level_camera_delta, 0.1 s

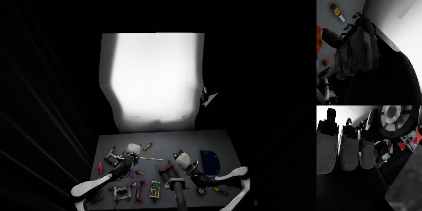R 139 1096 508, -42 84 35, 53 54 -65, 59, tips 29 117 76, 32 33 83, 25 75 10, 40 75 -2, 55 74 -17. L -176 1074 521, 52 86 1, 8 -6 99, 20, tips 35 -96 68, 35 -50 70, 16 -73 11, 30 -72 -4, 44 -72 -18. Camera 1193, -1 71 71, 100 2 0

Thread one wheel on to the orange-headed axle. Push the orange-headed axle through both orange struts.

R483493505491510513455t500500500i500500500 L500500500500500500480
